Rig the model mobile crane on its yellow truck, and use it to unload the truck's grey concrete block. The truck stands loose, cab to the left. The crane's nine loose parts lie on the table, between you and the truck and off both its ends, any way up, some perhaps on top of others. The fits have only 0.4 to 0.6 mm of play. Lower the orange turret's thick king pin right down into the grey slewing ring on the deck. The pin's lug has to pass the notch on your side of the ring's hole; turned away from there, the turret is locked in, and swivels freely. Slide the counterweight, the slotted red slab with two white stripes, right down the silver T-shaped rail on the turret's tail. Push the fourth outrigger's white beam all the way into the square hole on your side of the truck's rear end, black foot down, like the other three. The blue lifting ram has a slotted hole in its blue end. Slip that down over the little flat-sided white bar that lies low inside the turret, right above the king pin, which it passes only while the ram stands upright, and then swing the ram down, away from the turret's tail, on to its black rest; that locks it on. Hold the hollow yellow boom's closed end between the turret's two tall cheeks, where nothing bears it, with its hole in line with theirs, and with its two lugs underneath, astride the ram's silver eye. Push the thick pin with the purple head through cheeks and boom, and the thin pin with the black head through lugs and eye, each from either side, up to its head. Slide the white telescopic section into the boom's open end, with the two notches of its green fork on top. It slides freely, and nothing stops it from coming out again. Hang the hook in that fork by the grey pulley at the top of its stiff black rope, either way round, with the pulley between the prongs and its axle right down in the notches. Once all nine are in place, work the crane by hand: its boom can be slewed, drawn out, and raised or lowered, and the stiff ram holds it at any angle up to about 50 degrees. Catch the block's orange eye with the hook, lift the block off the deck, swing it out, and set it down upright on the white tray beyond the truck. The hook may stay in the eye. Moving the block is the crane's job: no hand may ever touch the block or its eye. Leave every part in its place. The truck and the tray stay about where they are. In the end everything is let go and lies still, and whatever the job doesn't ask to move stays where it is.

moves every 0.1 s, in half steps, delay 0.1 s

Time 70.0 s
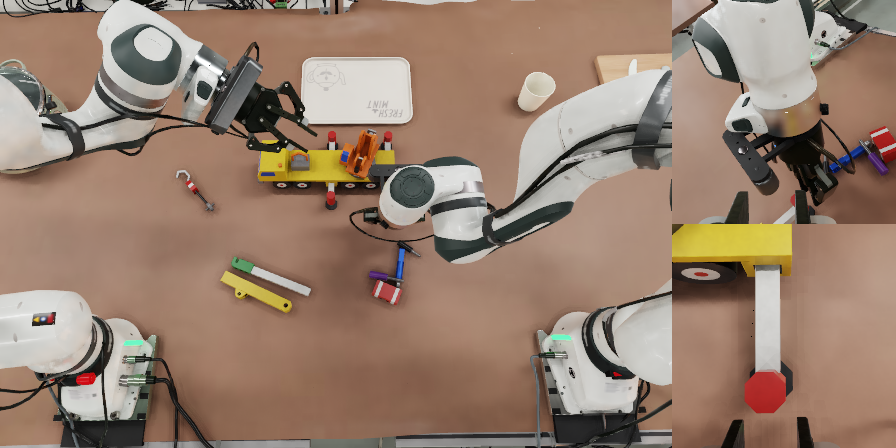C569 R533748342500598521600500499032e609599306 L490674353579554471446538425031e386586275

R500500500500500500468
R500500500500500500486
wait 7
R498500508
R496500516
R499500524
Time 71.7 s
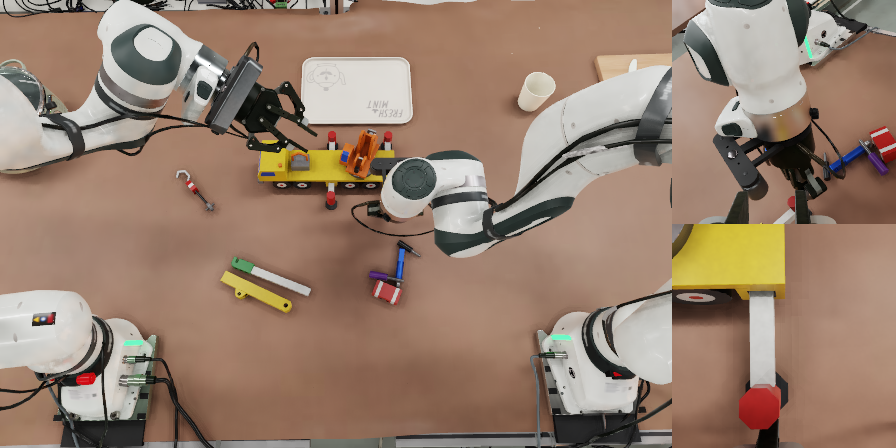C569 R534747347500598522600500499000e610599306 L490674353579554471446538425031e386586275

R490508528
R490510527
R490510527
R490512524
R490514519
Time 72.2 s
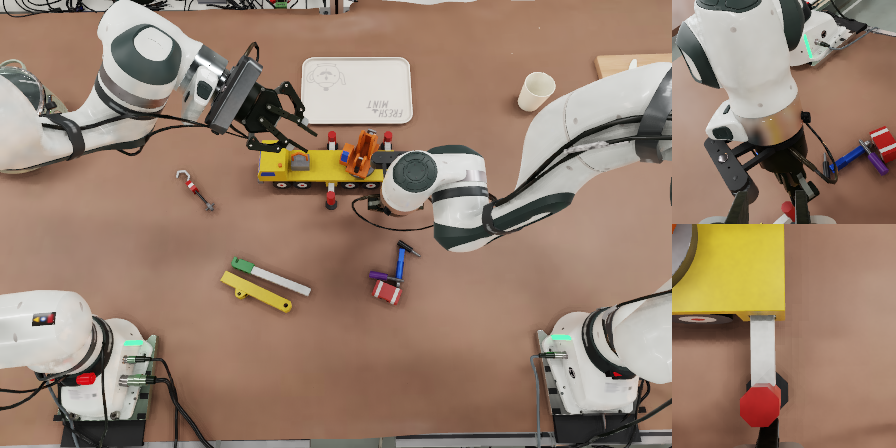C569 R534746350500598522600500499000e610599307 L490674353579554471446538425031e386586275

R489514517
R490516515
R489516512
R489516512
R489516512
R490516511
R494516508
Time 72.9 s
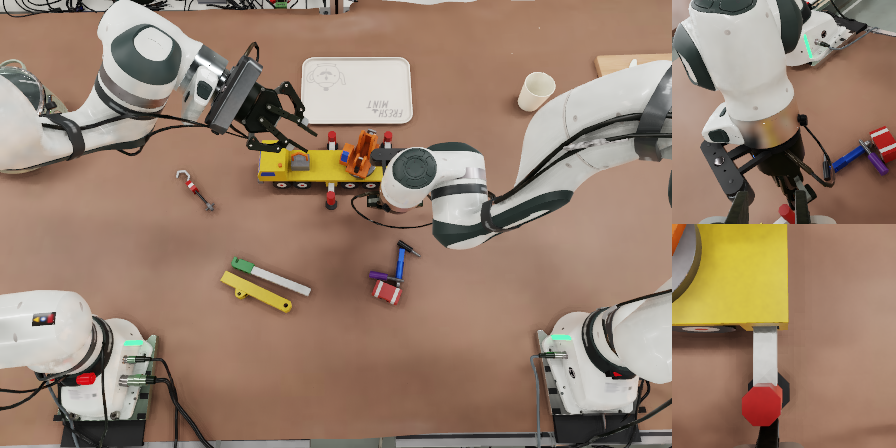C569 R533747351500598522600500499000e610600308 L490674353579554471446538425031e386586275

R495512504
R498504504
R500498504
R503494504
R503492504
